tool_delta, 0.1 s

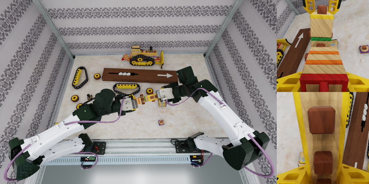R 131 641 346, -54 79 28, -22 -46 86, 31. L -30 620 290, 80 45 40, 22 41 -89, 31. Camera 848, -1 87 49, 100 1 0

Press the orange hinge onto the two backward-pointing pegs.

R500500500500500500469 L507496497503503501469
